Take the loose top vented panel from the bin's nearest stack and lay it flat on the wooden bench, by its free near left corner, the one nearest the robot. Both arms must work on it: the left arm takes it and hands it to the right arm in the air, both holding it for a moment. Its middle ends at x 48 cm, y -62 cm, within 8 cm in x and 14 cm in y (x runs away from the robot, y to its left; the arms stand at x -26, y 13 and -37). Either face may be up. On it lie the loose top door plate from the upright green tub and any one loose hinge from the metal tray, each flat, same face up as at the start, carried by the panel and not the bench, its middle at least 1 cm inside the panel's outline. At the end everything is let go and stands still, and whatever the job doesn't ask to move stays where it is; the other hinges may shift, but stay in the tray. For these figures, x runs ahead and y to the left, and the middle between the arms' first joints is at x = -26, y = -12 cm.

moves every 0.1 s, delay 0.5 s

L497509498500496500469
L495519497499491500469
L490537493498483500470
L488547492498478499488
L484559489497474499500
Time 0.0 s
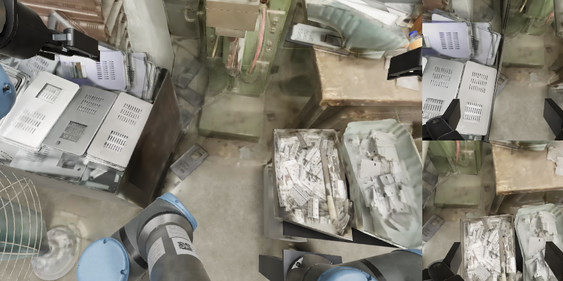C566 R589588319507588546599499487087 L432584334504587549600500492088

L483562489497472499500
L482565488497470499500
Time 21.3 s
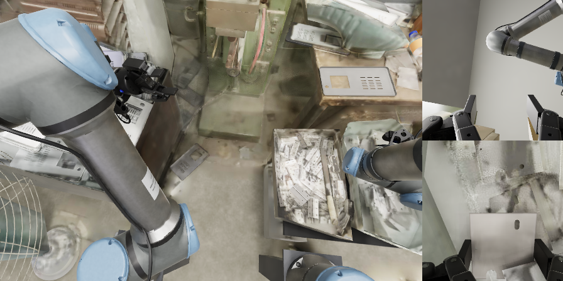C566 R638715313503599511597500474068 L472610338585462462534593485057

R501473502
R501457504
R501446506
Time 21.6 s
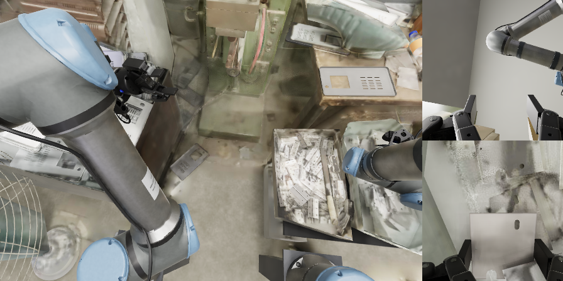C566 R638715313503599511597500474068 L472610338585462462534593485057

R503438517499493500490
R506441527499485500490
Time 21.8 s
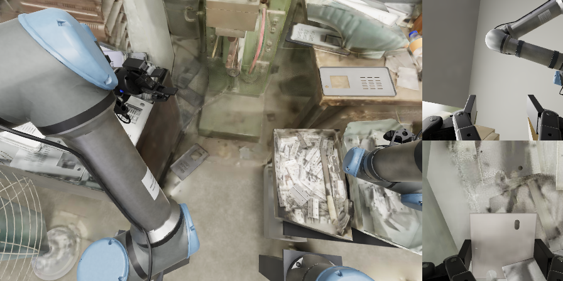C566 R638713314504599512597499474068 L472610338585462462534593485057

R508457541498475499490
R509472546499470499490
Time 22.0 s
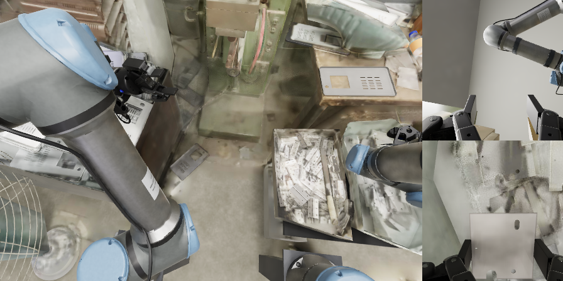C566 R638707314504599512597499474068 L472610338585462462534593485057

R509488550498467499490
R510493549498466499490
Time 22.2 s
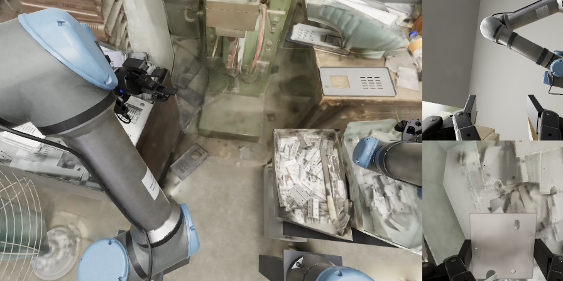C566 R639697315504599512597499475068 L472610338585462462534593485057

R509497549497466498490
R509496549498466498490
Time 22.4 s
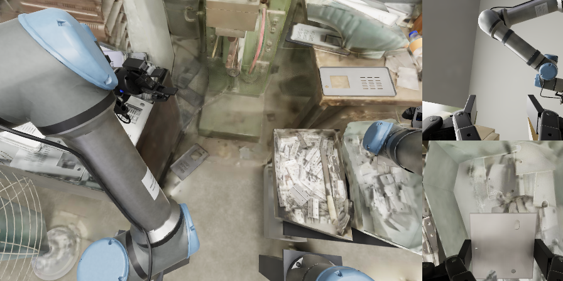C566 R640687321503599511599499486068 L472610338585462462534593485057

R509496548498467499490
R510496548498467499490
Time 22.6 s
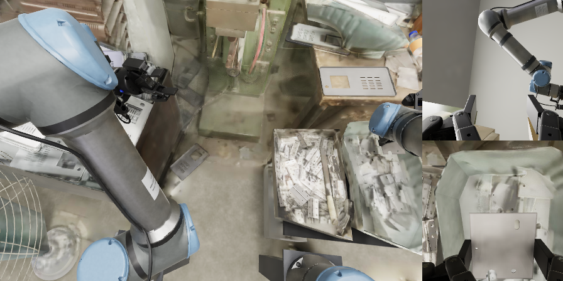C566 R642682329502599510600498505068 L472610338585462462534593485057

R509496549497467499490
R509496549497466498490
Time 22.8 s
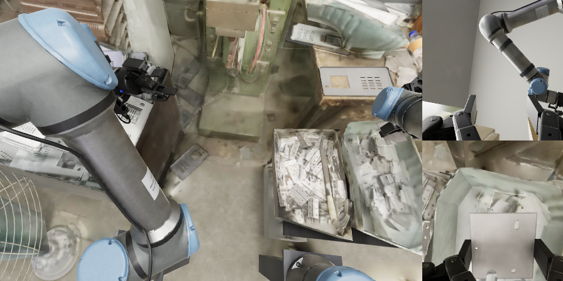C566 R643681338500600509596497526068 L472610338585462462534593485057

R509496549497466499490
R510496548498467499490
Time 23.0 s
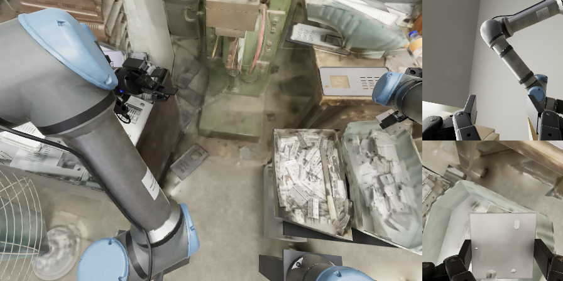C566 R645680347500600508589497546068 L472610338585462462534593485057

R510496549498467499490
R510496549498467498490
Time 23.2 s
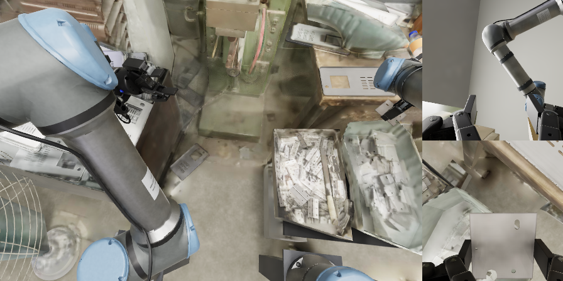C566 R647679356499600506577497564068 L472610338585462462534593485057

R509499547498469498490
R509501545498471499490
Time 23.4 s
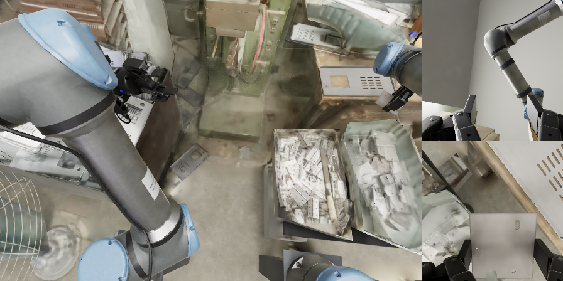C566 R648678365499600504562497579068 L472610338585462462534593485057

R507507534498483500490
R505510525499492500490
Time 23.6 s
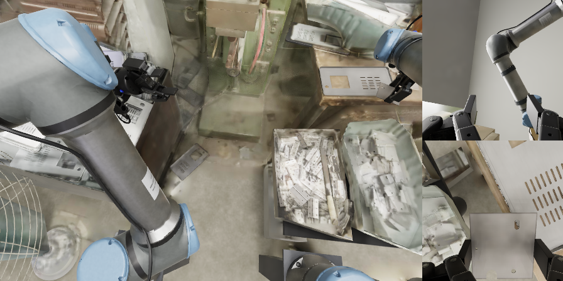C566 R650677374498600503544498590068 L472610338585462462534593485057

R502509511
R500504505
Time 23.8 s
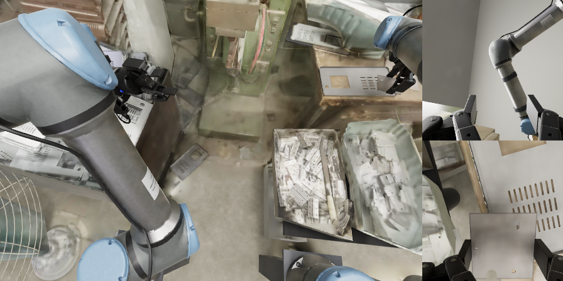C566 R652677383499600501524499597068 L472610338585462462534593485057

hold
hold
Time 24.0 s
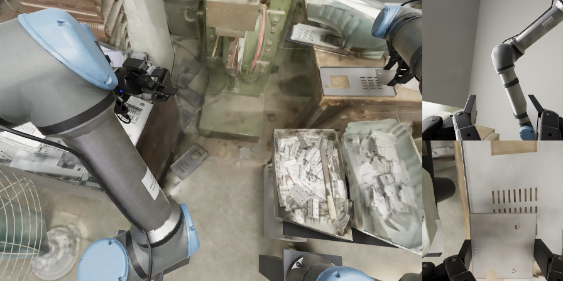C566 R654677391500600500508500600068 L472610338585462462534593485057

hold
hold
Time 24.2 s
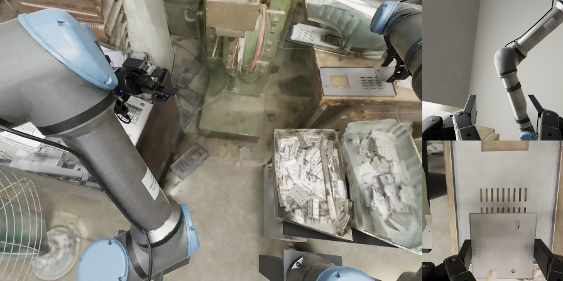C566 R654678394500600500504500600068 L472610338585462462534593485057

R500510500
R501518500
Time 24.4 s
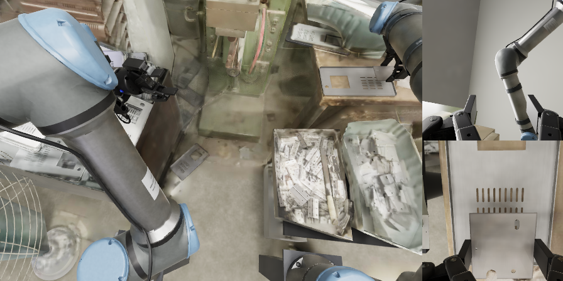C566 R654679395500600500504500600068 L472610338585462462534593485057

R501524500
R500523499
R500519499
R500515499
R501511500
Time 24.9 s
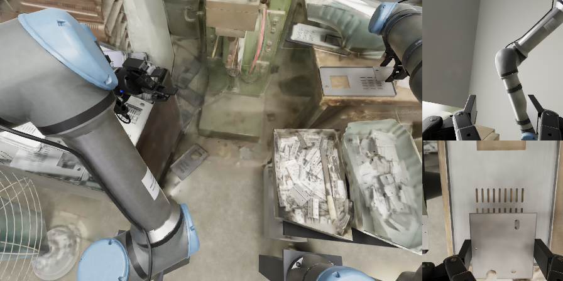C566 R654681395500600500504500600068 L472610338585462462534593485057

R500510499
R500505500500500500514
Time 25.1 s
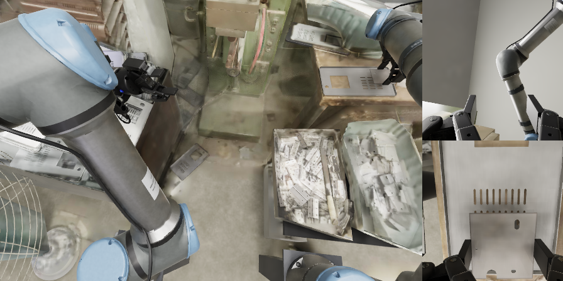C566 R654685395500600500504500600068 L472610338585462462534593485057

R500502499500500500507
R501500500500500500507
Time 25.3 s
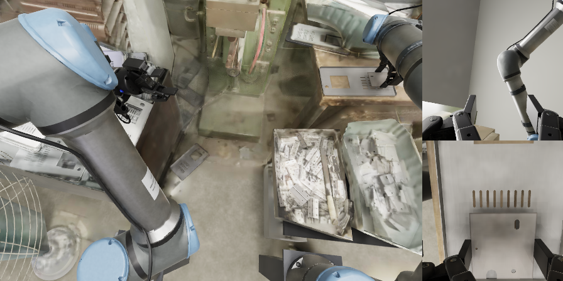C566 R654688395500600500504500600068 L472610338585462462534593485057

hold
hold
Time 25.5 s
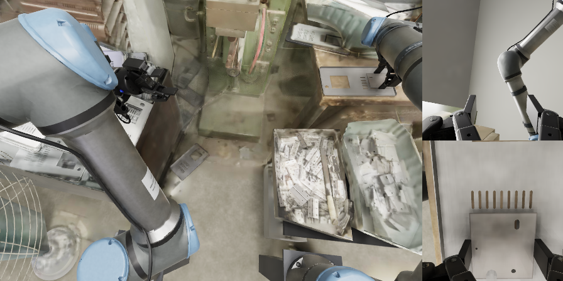C566 R654690395500600500504500600068 L472610338585462462534593485057

hold
hold
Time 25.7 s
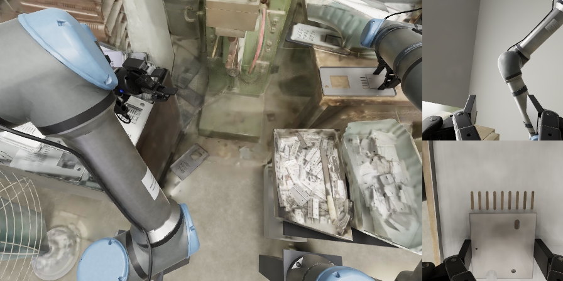C566 R654691395500600500504500600070 L472610338585462462534593485057

R500490500
R500479499
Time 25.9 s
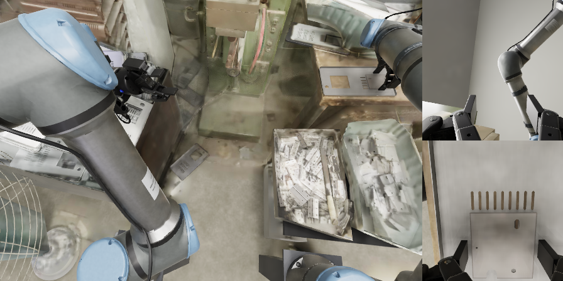C566 R654691395500600500504500600075 L472610338585462462534593485057

R493467491500503500470
R486463483500505500470
R470478464500510500471
R460494453500512500486
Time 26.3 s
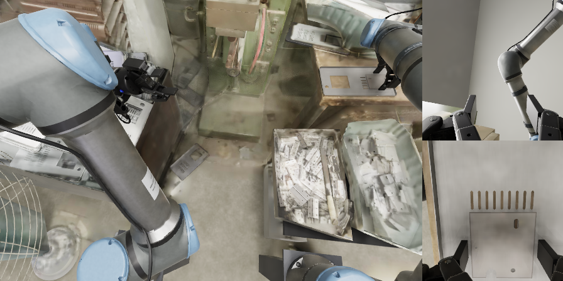C566 R654691395500600500504500600075 L472610338585462462534593485057

R453506444501515500500
R454505446501514500500
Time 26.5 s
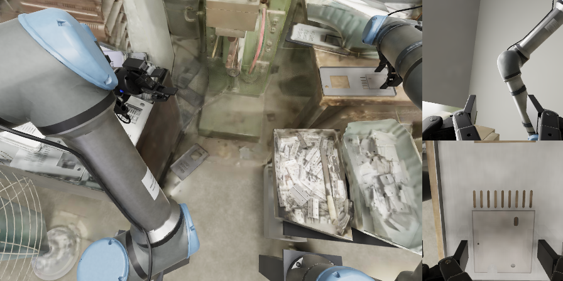C566 R654687395500600499504501600075 L472610338585462462534593485057

R454506445500515500500
R454506445500514500500
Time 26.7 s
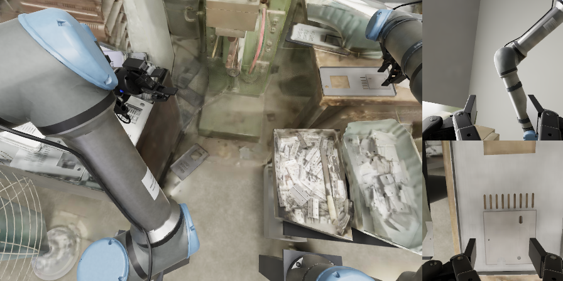C566 R651681391500600499508501600052 L472610338585462462534593485057

R454506445500515500500
R454506445501514499500
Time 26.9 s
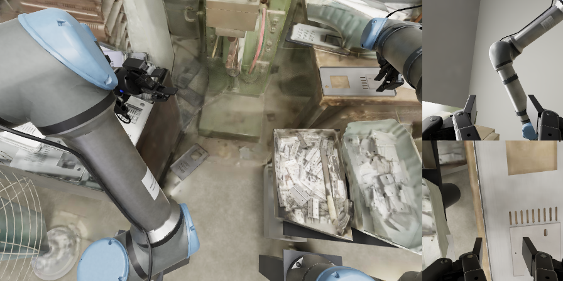C566 R644681381500600499517501599045 L472610338585462462534593485057

R454506445500515500500
R454507444500515500500
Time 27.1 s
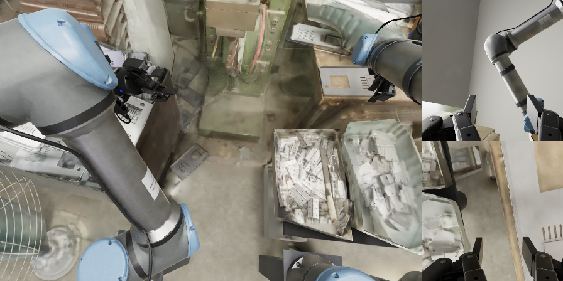C566 R636682371500600500526501597045 L472610338585462462534593485057

R454507445500515500500
R453507445501514500500
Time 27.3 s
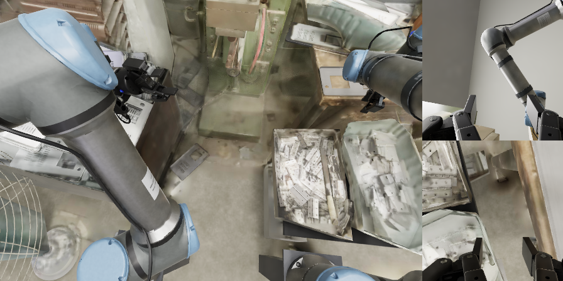C566 R627684361500600499534501594045 L472610338585462462534593485057

R454507445501514500500
R454506445501515500500
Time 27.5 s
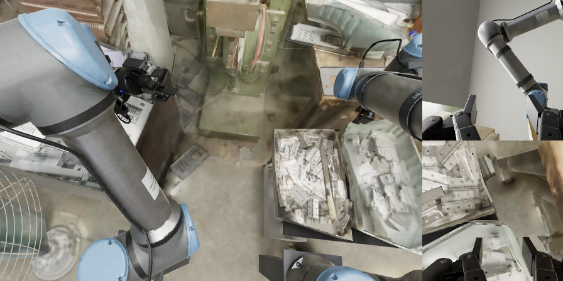C566 R619685351500600499543501590045 L472610338585462462534593485057

R454507445500515500500
R454507445500515500500
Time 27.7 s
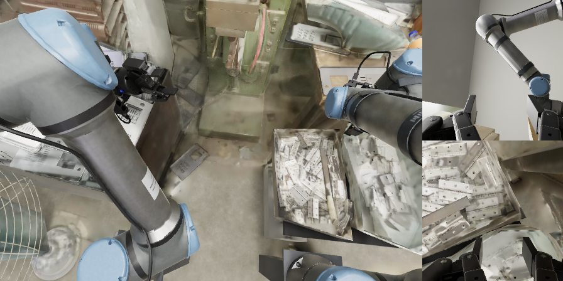C566 R611687341500600499551501586045 L472610338585462462534593485057

R458511448500513500500
R460515452501511500500
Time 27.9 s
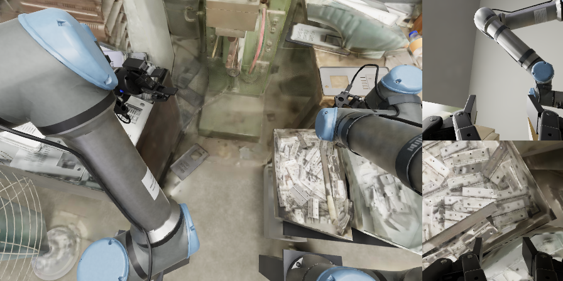C566 R603688330500600499559501581045 L472610338585462462534593485057

R467525461501506500500
R472531468500503500500
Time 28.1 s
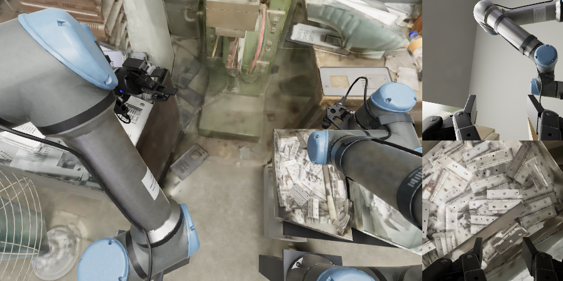C566 R594689320500600500566500575045 L472610338585462462534593485057

R482530478
R487523483
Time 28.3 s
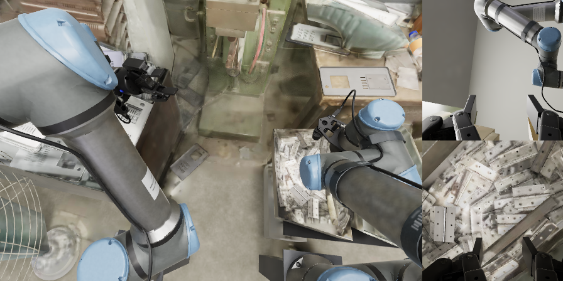C566 R586691310500600499573501568045 L472610338585462462534593485057

R493512492
R496505496
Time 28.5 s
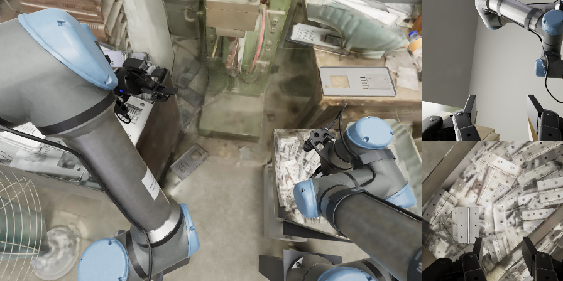C566 R579694302500600500577500564045 L472610338585462462534593485057

hold
hold
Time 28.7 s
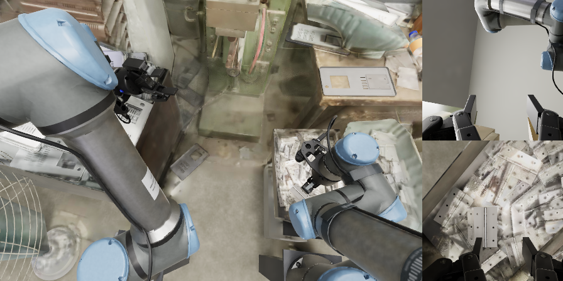C566 R575700296500600500578500563045 L472610338585462462534593485057

hold
R498508500497500498500
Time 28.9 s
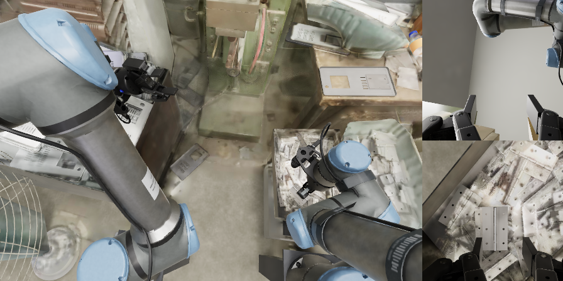C566 R573704294500600499578500562045 L472610338585462462534593485057

R497517501494500495500
R498523501494500495500
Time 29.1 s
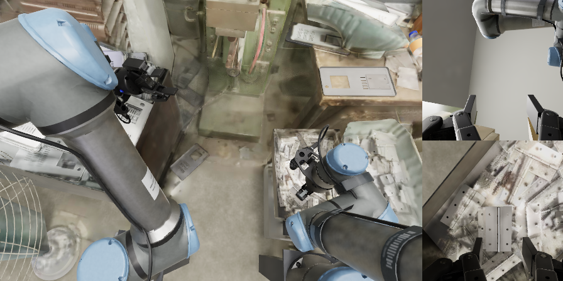C566 R572704293500600499578500562045 L472610338585462462534593485057

R499522500496500496500
R501517499
R501514499
R501509499
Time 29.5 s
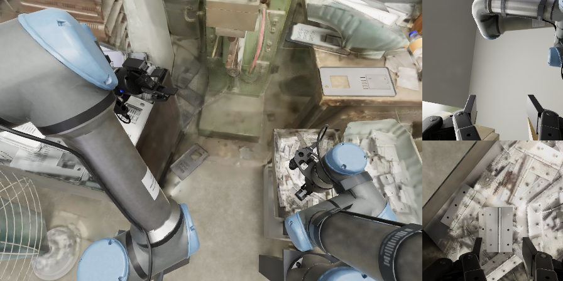C566 R572706293501600497578501562045 L472610338585462462534593485057

R501507499
R501504499
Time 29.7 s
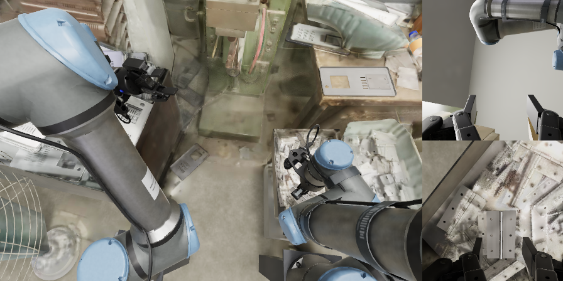C566 R572710293505600494578500562045 L472610338585462462534593485057

R501504500
R501502500
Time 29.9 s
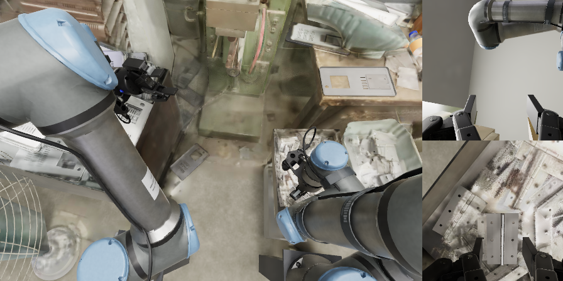C566 R572713293506600493578500562045 L472610338585462462534593485057

hold
hold
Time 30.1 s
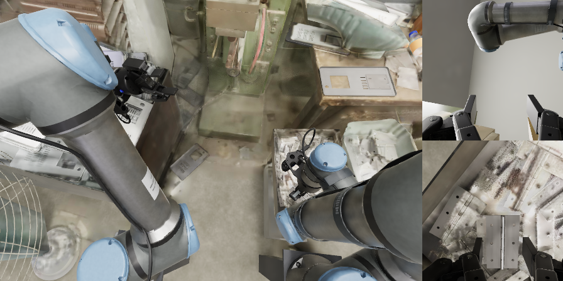C566 R572715293506600493578500562045 L472610338585462462534593485057

hold
R500500500501500500494
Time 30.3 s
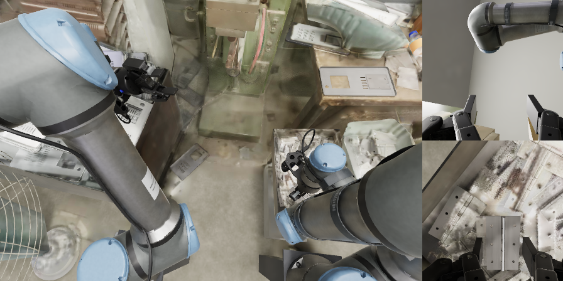C566 R572715293506600493578500562045 L472610338585462462534593485057

R500500500501500500494
R500500500500500500494
